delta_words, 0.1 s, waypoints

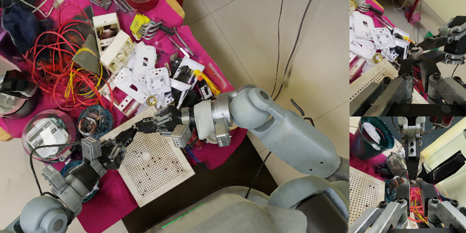R -99 874 96, -96 25 -12, -27 -75 60, 14. L -107 874 89, 62 34 70, 74 -56 -38, 10. Camera 1060, 0 99 14, 100 0 0

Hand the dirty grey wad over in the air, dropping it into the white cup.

R right 1 tipaway 0 close 6 L right 0 tipaway 0 open 23
